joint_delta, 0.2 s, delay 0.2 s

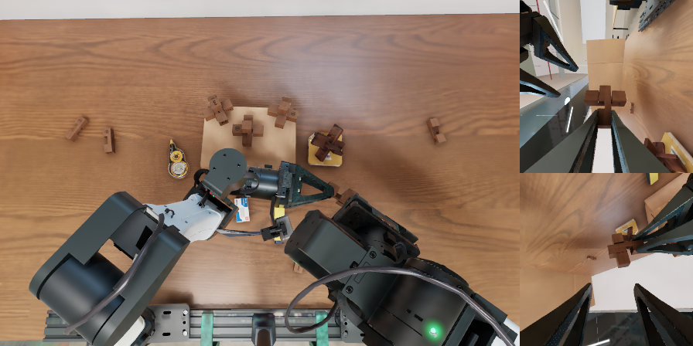R joints 53 67 64 -77 38 -93, 203 -157 237, 58 -26 -77, 57 81 16, 56. L joints -38 116 42 74 62 88, 246 -111 168, -14 -99 -1, -2 1 -100, 17. Camera 145 4 705, 25 1 -97, 0 -100 -1

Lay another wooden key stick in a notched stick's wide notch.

R482498549440411668534 L540459527399505501483
